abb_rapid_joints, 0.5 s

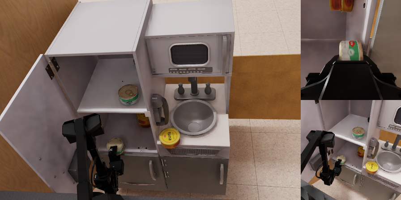R joints 22 92 12 9 -94 91, 335 98 23, 97 17 -16, -15 -7 -99, 38. Camera -201 -250 891, 67 21 -72, 14 -98 -15
MoveAbsJ [22.0,91.8,11.8,9.4,-94.4,90.6], vmax, fine, tool0;
g_MoveTo 37.7;

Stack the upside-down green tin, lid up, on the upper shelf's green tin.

MoveAbsJ [23.9,80.0,29.4,11.9,-92.9,72.5], vmax, fine, tool0;
g_MoveTo 0.0;
